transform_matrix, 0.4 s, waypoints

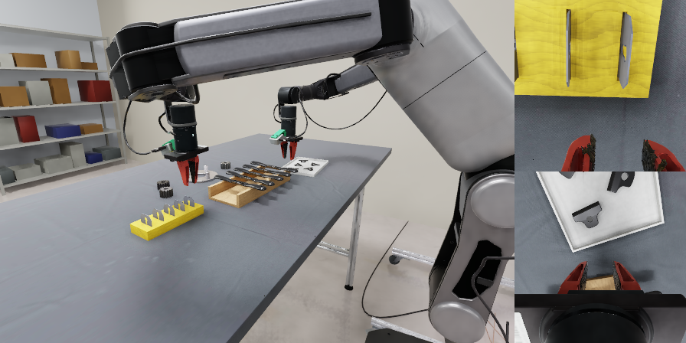R 356 -239 78, 0 0 -100, -96 27 0, 32. L 423 241 107, -1 -6 -100, -8 -100 6, 20. Camera -85 760 353, 48 -82 -30, -86 -51 0
right matrix: -0.269 -0.963 -0.003 0.356 -0.963 0.269 0.001 -0.239 0.000 0.003 -1.000 0.078; gripper: 0.032
left matrix: 0.997 -0.082 -0.008 0.423 -0.083 -0.995 -0.055 0.241 -0.004 0.056 -0.998 0.107; gripper: 0.020

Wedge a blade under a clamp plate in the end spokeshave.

right matrix: 0.134 -0.991 0.005 0.353 -0.986 -0.134 -0.099 -0.272 0.098 0.008 -0.995 0.057; gripper: 0.033
left matrix: 0.996 -0.084 -0.011 0.449 -0.084 -0.995 -0.055 0.235 -0.006 0.056 -0.998 0.077; gripper: 0.019
